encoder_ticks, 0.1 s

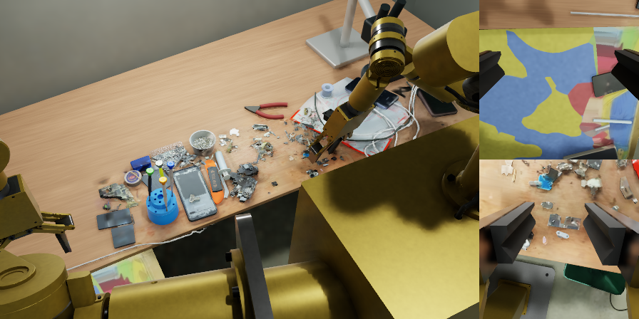R joints -47 69 52 -104 32 111 47, 440 -201 32, 29 6 -95, 18 -98 -1, 45. L joints 33 48 -62 -114 -77 134 -70, 355 487 140, 1 0 -100, 3 -100 0, 91. Camera -207 329 953, 59 -27 -76, -42 -91 0
1511,2836,2637,867,2408,3315,2585,45,2423,2599,1343,751,1173,3575,1253,91

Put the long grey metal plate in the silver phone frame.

1500,2835,2630,868,2400,3303,2585,46,2423,2599,1343,751,1173,3575,1253,91
